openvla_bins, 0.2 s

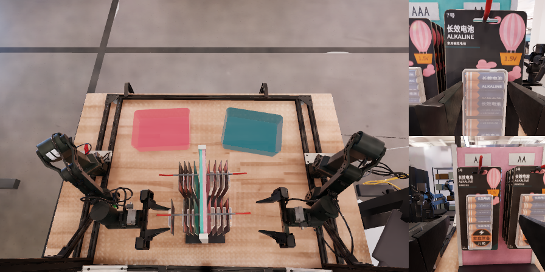R 176 250 766, -99 -7 -14, 0 -90 43, 79. L -114 257 770, 99 -7 -12, 1 90 -43, 50. Camera 1026, -1 -42 -91

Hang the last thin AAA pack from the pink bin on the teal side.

128 128 128 128 128 128 255 131 128 129 128 130 127 28
